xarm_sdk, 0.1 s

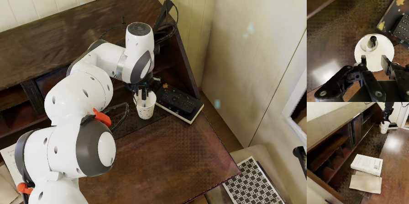R 562 -366 139, 3 -2 -100, -47 -88 0, 30. Camera -135 -68 1198, 50 -25 -83, -44 -90 0
arm.set_servo_cartesian([562.4, -365.7, 139.0, -180.0, -2.2, -28.2])
arm.set_gripper_position(308)

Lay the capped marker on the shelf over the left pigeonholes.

arm.set_servo_cartesian([570.9, -375.2, 109.7, -179.8, -3.7, -26.2])
arm.set_gripper_position(306)
